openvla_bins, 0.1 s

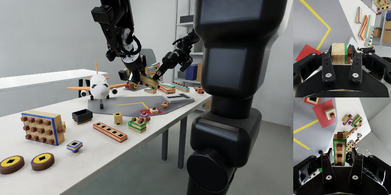R 36 -86 763, -60 71 -37, 23 -28 -93, 50. L -21 -88 762, 26 45 85, 38 -86 34, 44. Camera 296, 0 -96 -29

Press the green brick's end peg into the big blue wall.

128 122 127 120 134 135 148 128 128 128 128 128 128 0
